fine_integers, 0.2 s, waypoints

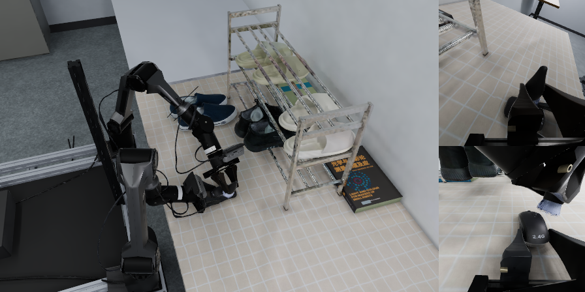R 271 -66 20, 92 2 -40, 3 -100 1, 51. L 321 -93 82, 22 -76 -61, -90 -39 17, 35. Camera 81 -788 1037, 19 67 -72, 96 -28 0
27093,-6563,1968,-26231,-387,-17121,5078,32144,-9326,8186,20454,-12202,8508,3516

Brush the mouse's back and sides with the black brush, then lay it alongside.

27067,-6568,1968,-26231,-401,-17122,1073,32716,-9518,7686,20666,-12050,8458,0
